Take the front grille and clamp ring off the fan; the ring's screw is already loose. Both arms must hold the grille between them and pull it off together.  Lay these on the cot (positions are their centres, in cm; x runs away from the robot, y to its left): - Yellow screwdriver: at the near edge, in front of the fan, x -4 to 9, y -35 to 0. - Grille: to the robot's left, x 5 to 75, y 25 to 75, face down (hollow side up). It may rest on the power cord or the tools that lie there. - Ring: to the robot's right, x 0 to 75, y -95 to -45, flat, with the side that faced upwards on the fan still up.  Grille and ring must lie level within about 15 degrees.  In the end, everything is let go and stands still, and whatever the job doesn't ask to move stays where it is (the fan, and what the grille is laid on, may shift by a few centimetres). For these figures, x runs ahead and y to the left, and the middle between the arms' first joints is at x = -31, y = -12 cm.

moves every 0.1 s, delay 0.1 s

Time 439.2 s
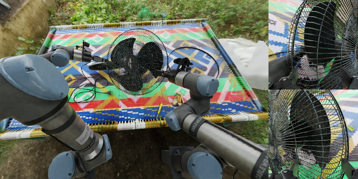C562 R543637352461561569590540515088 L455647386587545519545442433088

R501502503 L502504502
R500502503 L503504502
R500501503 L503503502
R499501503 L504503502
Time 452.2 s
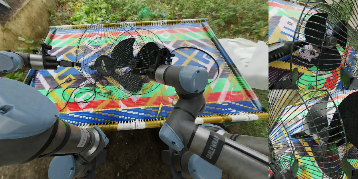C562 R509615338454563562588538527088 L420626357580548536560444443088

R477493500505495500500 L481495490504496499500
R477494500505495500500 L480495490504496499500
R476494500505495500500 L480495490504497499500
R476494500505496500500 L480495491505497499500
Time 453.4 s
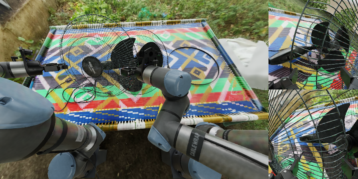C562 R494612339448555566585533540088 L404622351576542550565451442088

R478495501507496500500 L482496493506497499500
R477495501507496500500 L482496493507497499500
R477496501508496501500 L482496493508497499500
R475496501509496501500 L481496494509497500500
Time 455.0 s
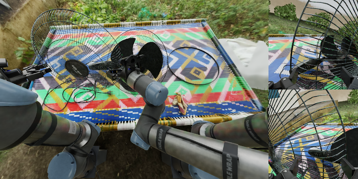C562 R475610342439533573579517558088 L383617346568524569573471438088

R473499502515495501500 L479498495515496500500
R473500503516495501500 L479498495516496500500
R473501503517495501500 L479499495517496500500
R472502503518495501500 L479499496518496500500
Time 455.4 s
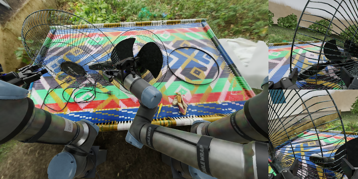C562 R469609343437523574577510563088 L378616345566515574575479437088

R477502502515496501500 L483500496515497500500
R477503502517496501500 L483500497516497500500
R477504502518495501500 L483501497517498500500
R476505503519495502500 L483501497518498500500
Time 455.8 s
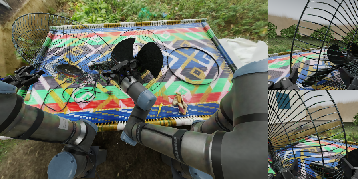C562 R464610345434512575575502566088 L373615344563505578577489438088

R476506503521495502500 L482503498520498501500
R476508504522495502500 L482504498522498501500
R478508503521495502500 L484504498521498501500
R479510503521495501500 L485506499521499501500
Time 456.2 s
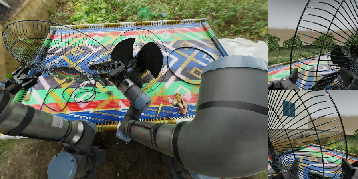C562 R459611346432498573573492568088 L368616344561493579579500439088

R479512503521495501500 L485507499521500502500
R480513503521495501500 L486508500521501502500
R482516503519495501500 L487511500519502503500
R483518503517495500500 L488513501517504503500
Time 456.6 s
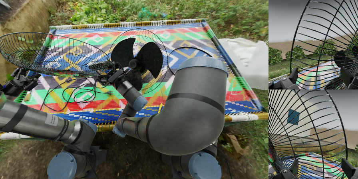C562 R455614347430485569571481568088 L363617343561481577579512441088

R484520502515494499500 L489515501515505504500
R485520502513494499500 L489515501514506504500
R487517501511495499500 L492513501511505504500
R489517500507495498500 L493513501507506504500
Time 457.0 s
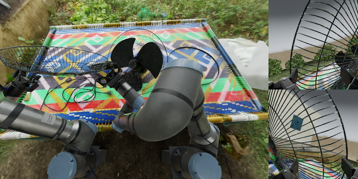C562 R451618348427476564568472567088 L360621343564473572577523441088

R490516499503494496500 L494514501504506505500
R491516498501494495500 L494514501501507505500
R491515497499493495500 L494514500499507505500
R492515497499494495500 L495513500498507505500
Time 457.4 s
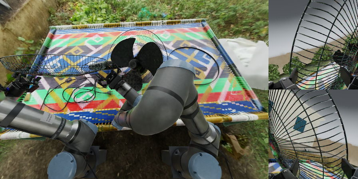C562 R450622348424475560565468569088 L358624344568473568573529438088

R492514497498494496500 L495512500498507505500
R493513497498494496500 L496511500498506504500
R493512498498495496500 L497511500499506504500
R494511497498495496500 L497510500498505503500
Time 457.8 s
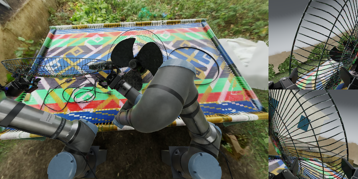C562 R449624348421478557561467572088 L356626344572477565569531434088

R494511497497495496500 L498509500498505503500
R495510497497496496500 L499508500497505503500
R495509497497496497500 L499507500497505503500
R495507497497496497500 L500507500497505502500
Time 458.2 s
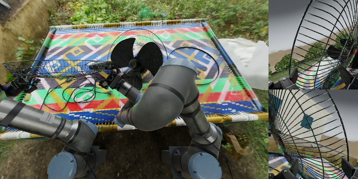C562 R448627348418482555558466574088 L354628344575480563566531432088

R496505497497497498500 L500506500497504502500
R496504497497497498500 L500506500498504502500
R496504497498497498500 L500505500498503502500
R496504497498497498500 L501505500498503501500
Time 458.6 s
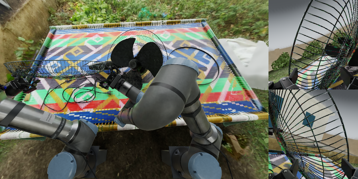C562 R447629348417484553555467576088 L354630343577484562563531429088

R496504497498497498500 L501505500498503501500
R496503497498497498500 L501505500498503501500
R496503497498498498500 L501505500498503501500
R496503497498498498500 L501505500498503501500
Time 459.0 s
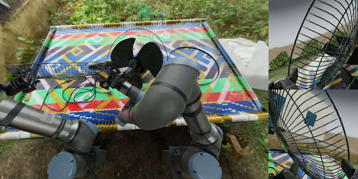C562 R447630348416487552554467578088 L353630343578486561562531428088

R496503497498498498500 L501505500498503501500
R496503497498497498500 L500505500498503501500
R497503497498497498500 L500505500498503501500
R497503497498497499500 L501504500498503501500
